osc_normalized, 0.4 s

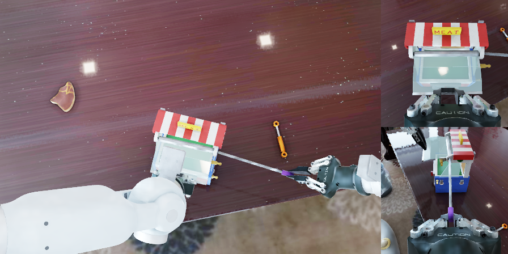R 397 -245 152, 36 62 -70, 89 -46 4, 11. L 442 18 161, 39 -17 -91, -42 -91 -1, 26. Camera 183 38 1148, 35 -7 -93, -19 -98 0

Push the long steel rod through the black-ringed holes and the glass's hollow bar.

[-0.008, -0.016, -0.006, 0.000, 0.000, 0.000, 1.00, -0.004, -0.004, -0.001, 0.000, 0.000, 0.000, 1.00]
